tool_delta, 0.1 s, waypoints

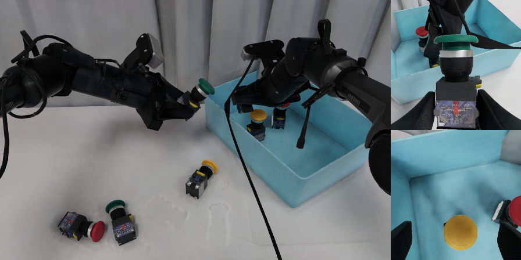R 134 461 603, -20 83 52, 94 2 33, 78. L -25 393 508, 85 49 21, 24 1 -97, 37. Camera 576, 0 67 75, 100 1 0

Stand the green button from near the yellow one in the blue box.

R505486474509501509500 L499501500499500500463
